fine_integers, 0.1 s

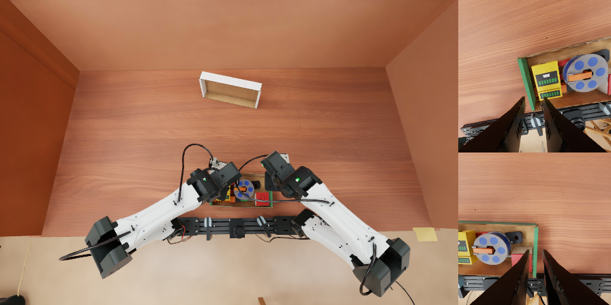R 167 -146 110, 21 2 -98, -2 -100 -2, 21. L 141 80 108, 16 -1 -99, -27 -96 -3, 27. Camera 39 25 878, 30 0 -95, -1 -100 0
16705,-14575,11034,-31055,376,-3326,2053,14126,8030,10791,-30941,4347,-2479,2698

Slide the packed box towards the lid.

16500,-14857,10423,-31202,574,-3305,2052,14402,9235,10894,-31304,1849,-3212,1973
